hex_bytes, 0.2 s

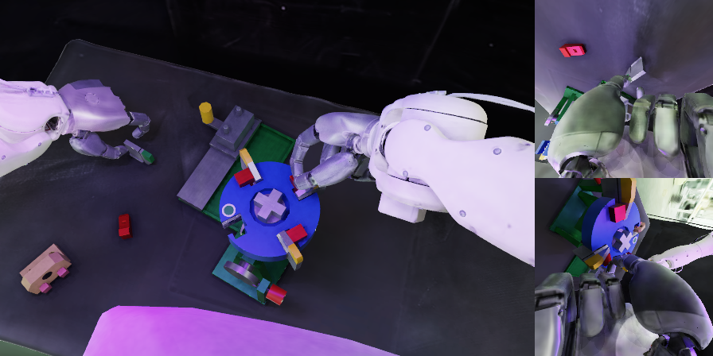R 36 565 244, -59 76 -28, -21 -47 -86, 0, tips -37 -91 190, -35 -94 191, -21 -75 99, -2 -79 92, 15 -87 82. L -249 721 382, 6 100 5, 55 -8 83, 23, tips -45 81 196, -43 112 197, -20 75 102, 0 77 96, 19 83 84. Camera 796, 0 92 40, 100 0 0

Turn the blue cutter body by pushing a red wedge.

8107F0819800800800FFF800800800800800800800800800800800800800800800800800800800800800BD4800800800800800800800800800800800800800800800
